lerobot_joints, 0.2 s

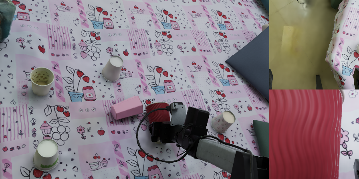R joints -35 73 16 4 -9 -12, 238 -366 28, 58 -21 -79, -35 -94 0, 97. L joints 14 76 98 -84 6 11, 269 277 322, 46 1 -89, 3 -100 0, 98. Camera 76 199 846, 32 -53 -79, -50 -80 33
{"right_j1.pos": -35.3, "right_j2.pos": 72.9, "right_j3.pos": 16.1, "right_j4.pos": 4.1, "right_j5.pos": -9.3, "right_j6.pos": -12.0, "right_grip.pos": 99, "left_j1.pos": 13.8, "left_j2.pos": 76.0, "left_j3.pos": 97.6, "left_j4.pos": -84.5, "left_j5.pos": 5.8, "left_j6.pos": 10.5, "left_grip.pos": 100}

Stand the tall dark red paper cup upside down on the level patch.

{"right_j1.pos": -35.6, "right_j2.pos": 72.3, "right_j3.pos": 15.8, "right_j4.pos": 4.7, "right_j5.pos": -9.5, "right_j6.pos": -12.3, "right_grip.pos": 100, "left_j1.pos": 13.8, "left_j2.pos": 76.0, "left_j3.pos": 97.6, "left_j4.pos": -84.5, "left_j5.pos": 5.8, "left_j6.pos": 10.5, "left_grip.pos": 100}
